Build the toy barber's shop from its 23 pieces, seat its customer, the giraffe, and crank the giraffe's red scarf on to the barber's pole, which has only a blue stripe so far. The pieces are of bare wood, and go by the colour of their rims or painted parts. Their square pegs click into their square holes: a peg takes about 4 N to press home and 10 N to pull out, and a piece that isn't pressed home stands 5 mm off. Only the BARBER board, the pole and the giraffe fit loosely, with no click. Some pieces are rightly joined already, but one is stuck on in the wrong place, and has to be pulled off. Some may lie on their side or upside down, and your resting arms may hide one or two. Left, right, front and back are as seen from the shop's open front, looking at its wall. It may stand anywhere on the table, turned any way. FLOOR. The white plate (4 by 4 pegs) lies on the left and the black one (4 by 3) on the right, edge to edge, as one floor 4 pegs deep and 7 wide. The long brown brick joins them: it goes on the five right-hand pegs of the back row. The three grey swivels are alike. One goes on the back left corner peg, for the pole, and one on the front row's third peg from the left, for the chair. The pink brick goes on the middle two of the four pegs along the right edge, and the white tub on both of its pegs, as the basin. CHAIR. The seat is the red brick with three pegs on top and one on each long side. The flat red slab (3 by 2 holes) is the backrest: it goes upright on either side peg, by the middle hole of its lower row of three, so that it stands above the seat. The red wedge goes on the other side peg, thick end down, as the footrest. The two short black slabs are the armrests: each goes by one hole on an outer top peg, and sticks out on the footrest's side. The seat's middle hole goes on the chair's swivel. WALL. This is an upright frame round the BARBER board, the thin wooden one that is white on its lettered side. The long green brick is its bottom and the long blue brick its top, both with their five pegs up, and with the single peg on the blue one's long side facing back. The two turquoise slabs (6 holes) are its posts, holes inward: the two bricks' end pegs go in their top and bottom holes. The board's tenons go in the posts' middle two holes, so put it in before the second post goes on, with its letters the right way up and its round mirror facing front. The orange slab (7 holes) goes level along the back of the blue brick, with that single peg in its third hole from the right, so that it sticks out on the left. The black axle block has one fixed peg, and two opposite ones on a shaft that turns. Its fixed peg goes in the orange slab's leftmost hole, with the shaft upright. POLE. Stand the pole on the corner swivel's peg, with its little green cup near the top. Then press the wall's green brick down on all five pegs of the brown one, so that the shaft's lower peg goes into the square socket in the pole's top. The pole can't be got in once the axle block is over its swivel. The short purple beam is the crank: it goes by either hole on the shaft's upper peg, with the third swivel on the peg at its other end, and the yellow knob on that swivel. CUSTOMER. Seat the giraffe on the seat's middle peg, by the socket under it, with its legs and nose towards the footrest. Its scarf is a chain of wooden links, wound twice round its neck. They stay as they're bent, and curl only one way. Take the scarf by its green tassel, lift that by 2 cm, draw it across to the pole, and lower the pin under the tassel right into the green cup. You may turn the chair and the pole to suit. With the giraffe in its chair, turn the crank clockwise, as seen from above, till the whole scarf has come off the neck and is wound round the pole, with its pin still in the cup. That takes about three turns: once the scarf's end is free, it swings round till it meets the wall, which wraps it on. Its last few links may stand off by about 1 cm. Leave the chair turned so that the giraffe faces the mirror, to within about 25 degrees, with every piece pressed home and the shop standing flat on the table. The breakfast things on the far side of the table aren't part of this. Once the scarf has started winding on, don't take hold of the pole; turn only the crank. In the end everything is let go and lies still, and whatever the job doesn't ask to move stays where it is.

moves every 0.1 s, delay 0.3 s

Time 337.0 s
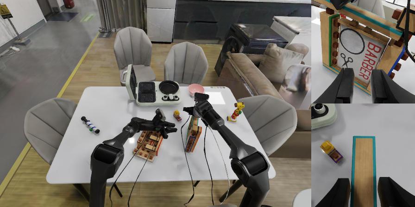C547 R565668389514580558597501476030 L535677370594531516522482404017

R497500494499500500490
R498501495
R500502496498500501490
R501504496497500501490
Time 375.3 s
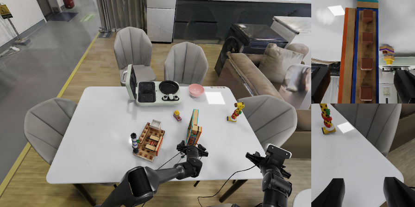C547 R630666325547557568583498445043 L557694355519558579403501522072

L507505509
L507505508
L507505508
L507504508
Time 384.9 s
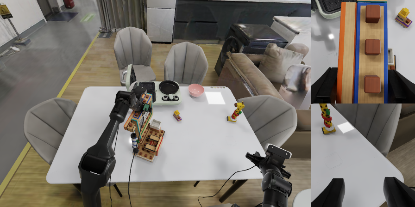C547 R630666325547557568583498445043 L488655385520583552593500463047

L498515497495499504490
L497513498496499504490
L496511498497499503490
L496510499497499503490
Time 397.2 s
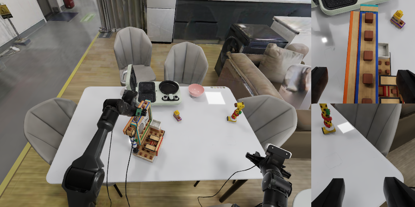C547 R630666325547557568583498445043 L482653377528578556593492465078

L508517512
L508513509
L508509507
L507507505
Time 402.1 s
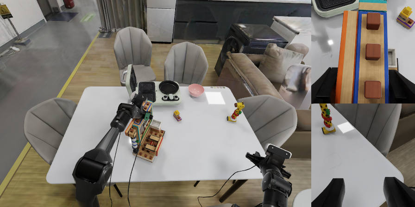C547 R630666325547557568583498445043 L489666385522579558594500465048

L501508502
L501508502
L501508502
L501508502
L501508502
L501507502
L501507502
L501506501
L501506501
L500505500
L500505500
L500505500
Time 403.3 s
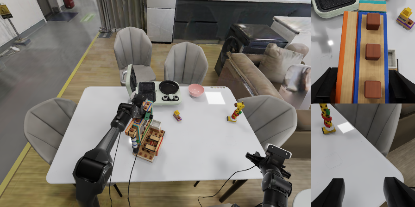C547 R630666325547557568583498445043 L489666385522578558594500465048

L498520494494500503490
L497534489489501505490
L496537487488501505490
L495549482484501507490
L493563477479501509490
L492566476478501509490
L492565475478501509490
L491565475478501509490
L489564473479501508490
L487564470480501507490
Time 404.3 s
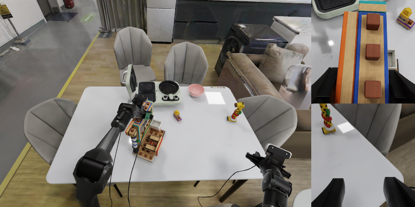C547 R630666325547557568583498445043 L490666385522578558594500465048

L487564476478501507490
L488564482474501507490
L493564482474501510490
L498563480475501513490
L496563473479500513490
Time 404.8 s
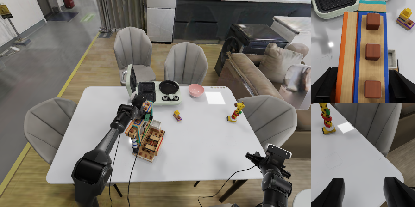C547 R630666325547557568583498445043 L489666385522578559594500465048

L494563467483501512490
L489563471481501509490
L486563476478501506490
L490545484483501504490
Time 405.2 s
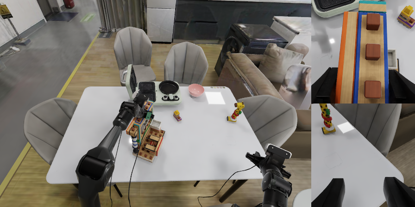C547 R630666325547557568583497445043 L491666386520579557593502465048

L494528490489500502490
L497514497495500501490
L499501502500500500490
L499505501
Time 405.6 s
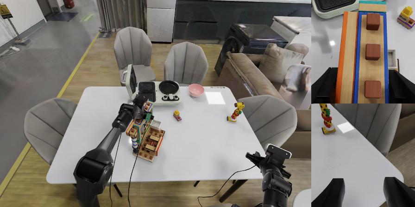C547 R630666325547557568583497445043 L490666385521578559593501465048

L499507500
L499507501
L499507500
L499507500
L499507500
L499507500
L499507500
L497522495493500502490
L495536489488500504490
L494538488488500504490
L492550483483501506490
L490564477478501507490
L490566476478500507490
L490565475478501508490
L490565475478501508490
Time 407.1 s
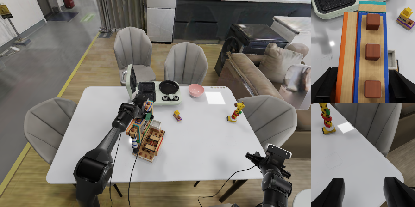C547 R630666325547557568583497445043 L490666385521578559593501465048

L489564473479501507490
L487564470481501507490
L488564470481501507490
L489564472480501507490
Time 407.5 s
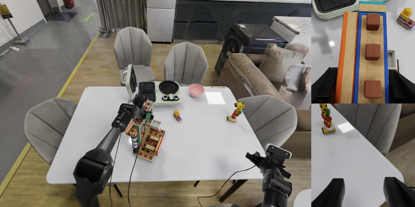C547 R630666325547557568583497445043 L490666385521578559593501465048

L492563480475501509490
L494564486471500511490
L493563484472500511490
L491561479475501510490
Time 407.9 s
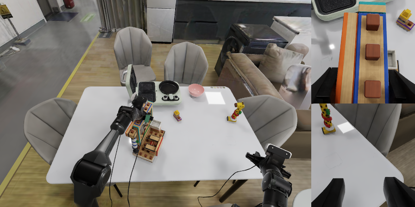C547 R630666325547557568583497445043 L490666384522576561593501464048

L490561476479501508490
L489560473482501507490
L492543481488500505490
L495527490493500502490
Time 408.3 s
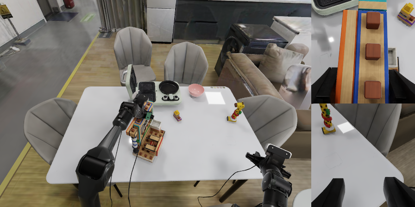C547 R630666325547557568583497445043 L490667385521581555593501464048

L498511497498500501490
L500498502502500499490
hold
L500502500
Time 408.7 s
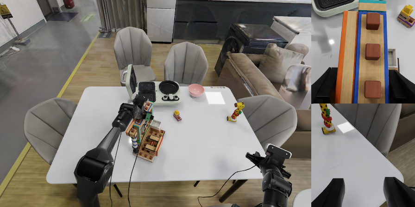C547 R630666325547557568583497445043 L490667385521579557593501464048

L500502500
L500502501
L500502501
L500502500
L500502500
L500502501
L500501500500500500514
L500500500500500500513
L500500500500500500509
L500493500
R502501514500497498509 L498487495
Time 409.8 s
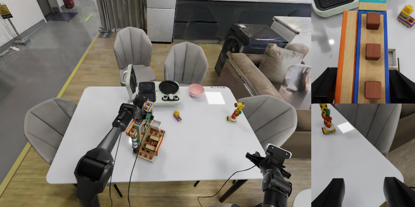C547 R630666325547557568583497445043 L490668385521580557593501464055

R503502527500493496509 L496481490
R501503539500490495512 L494475486
R498504543501489494508 L492470482
R496504544502489494500 L491467481
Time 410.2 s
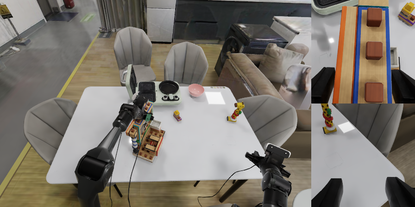C547 R629667326545557568584497447050 L490669385521580556593501464060

R491505543503488495500 L490466481
R487506542503487496500 L488466481503499499500
R483505541503486496500 L487465481504498499500
R487502529503490497500 L489471485503499499500
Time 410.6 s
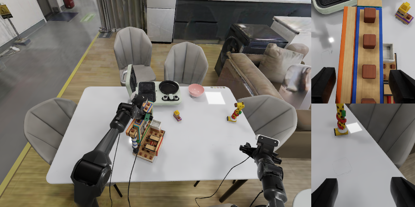C547 R628670340539556573590492458059 L489663381521580556593501464060

R484502527503490497500 L486472484505498499500
R480504529503488497500 L483470481506497498500
R475506533503486497500 L480465478508496498500
R481502524504490498500 L484470484507496498500
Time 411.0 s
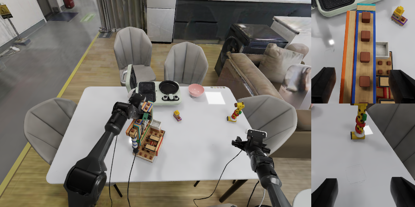C547 R623674352530555578595491470059 L488655376522578558593501464060

R479502522504489498500 L482471483508496498500
R474503522504488499500 L480472480509495498500
R468506525504486500500 L477469477511495498500
R476501519504489501500 L481473484510496498500
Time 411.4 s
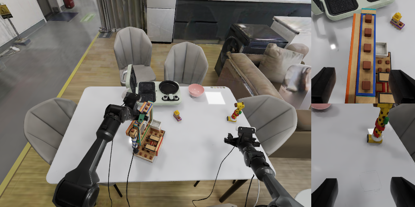C547 R615679361520554581598489483059 L484646368522574564594501466060

R474502517504489501500 L481481483509496498500
R470503517504488502500 L481488481508495499500
R464506518504486502500 L480491477509495499500
R473501513504490502500 L484491484508496499500
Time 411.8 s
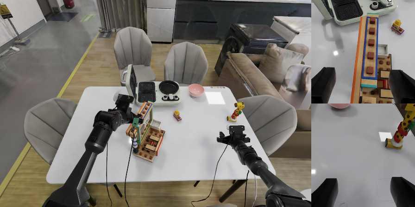C547 R607683367510554583599489495059 L479639361521568570595501470060

R471501511504490502500 L484501485506496499500
R468503511503489503500 L484511484505496499500
R462506512503487503500 L482519480504496500500
R472501509503490503500 L486513487504496500500
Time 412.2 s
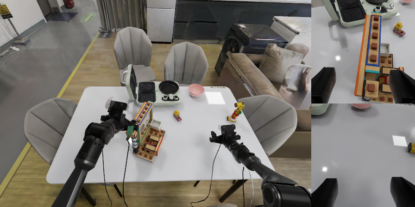C547 R597688371497554584599492508059 L474637353520563575596502473060

R473499510504491503500 L487516488503497500500
R472498513504491504500 L487521487503496500500
R468500516504490504500 L485528483503496501500
R476495512504492503500 L489521490502497501500
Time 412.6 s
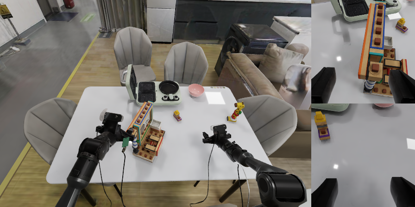C547 R587694374485555582598495521059 L470643344519561577597501476060

R477494518504493503500 L490522491502498501500
R477494525505494503500 L489525489502498501500
R474495531505493503500 L488531485502497501500
R473495532506493503500 L489529488502497501500
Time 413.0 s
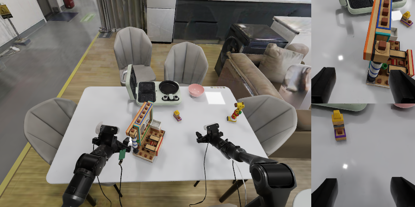C547 R578698378475554580595498531059 L467651337516560578598501479060

R474495533506494503500 L490525491502497501500
R474494534506494503500 L492522493
R483488524506496502500 L495514498
R483487524506497503500 L497507503
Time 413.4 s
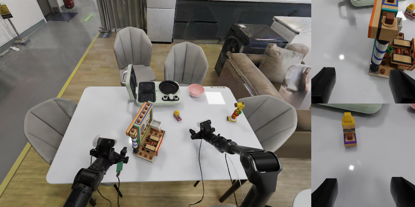C547 R568704389466553578591499541059 L463662329514559580598501481060

R481488525506497503500 L498501507
R480488527506497503500 L499500507
R482486525506498503500 L499501507
R485482522507499502500 L499501507
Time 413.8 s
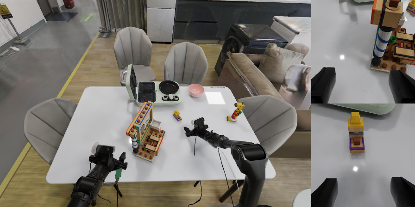C547 R563709396462553576590500545059 L462665327514558580598501482060

R489479519507500502500 L499500506
R492476516506500502500 L499500504
R495473514506501502500 L499501503
R496471512506501502500 L500501502
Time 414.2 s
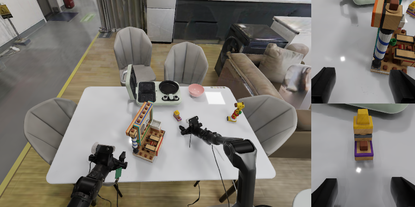C547 R556716403459552574588501548059 L462664328514556581598502482060

R497471511506501502500
R497471511506502502500
R497471511506502501500
R497470512506502501500
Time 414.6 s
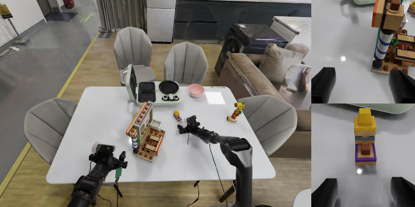C547 R554718406458552575587501549059 L462665328514557581598502482060

R499469510505502501500
R500469507505502502500
R501469505505502502500
R501469504505502501500
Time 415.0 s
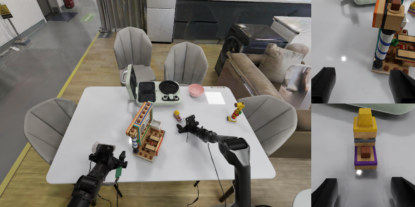C547 R553719408458551575587501549059 L462665328513557581598503482060

R501469504505501501500
R501469504505501501500
R501470504505502502500
R500475504504501501500
R500484502
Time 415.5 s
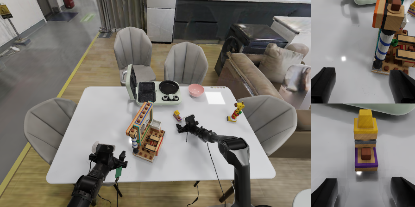C547 R553718408458551575587501548059 L462665328513557581598502482060

R500493501
R500498500
hold
hold
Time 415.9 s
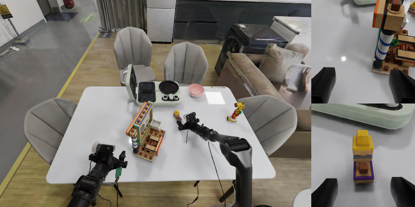C547 R553712410458548577588500547059 L462665328513557581598502482060

R497505506500499500500
R496510511499498500500
R496511510
R496515509498498499500
R497515509
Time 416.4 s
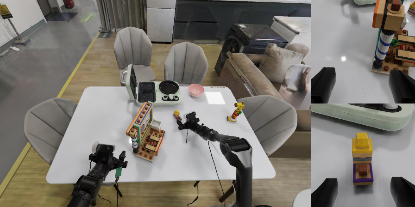C547 R552711411458547578588500548059 L462665328513557581598502482060

R496513510
R496512508
R496511507499499500500
R498509505
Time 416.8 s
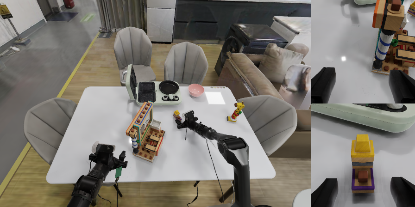C547 R551714414457547577587500549059 L462665328513557581598502482060

R497508505
R498507506
R497507507
R498507505
